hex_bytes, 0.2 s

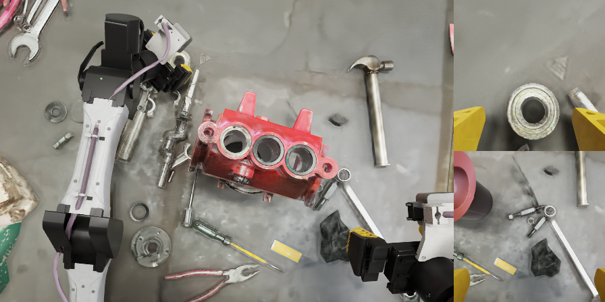R 280 494 -71, -3 89 45, 100 1 5, 94. L -64 757 284, 49 74 47, 69 1 -73, 69. Camera 808, 7 99 10, 100 -7 0

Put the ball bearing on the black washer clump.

8008008008008008000007E27FC831800800800412
